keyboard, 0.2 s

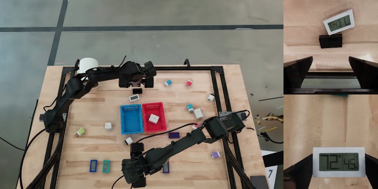R -53 972 78, -42 91 5, -6 -8 100, 57. L -35 973 508, 3 96 26, -100 2 3, 79. Camera 1031, -1 91 42, 100 1 0

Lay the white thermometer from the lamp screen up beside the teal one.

R> a2 f3 s2 k2 e1 x14 L> d1 f3 w3 k1 q2
